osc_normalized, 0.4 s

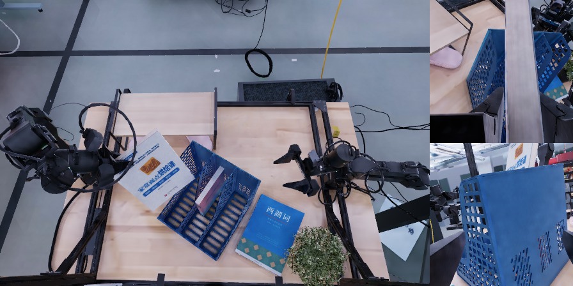R -35 -219 217, -23 97 9, 95 25 -19, 80. L -61 222 391, 25 -77 -59, -72 -56 42, 17. Camera -310 -36 1041, 42 4 -91, 2 -100 -3

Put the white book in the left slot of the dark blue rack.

[0.000, 0.000, 0.000, 0.000, 0.000, 0.000, -1.00, -0.065, -0.068, -0.101, 0.101, -0.079, 0.000, 1.00]
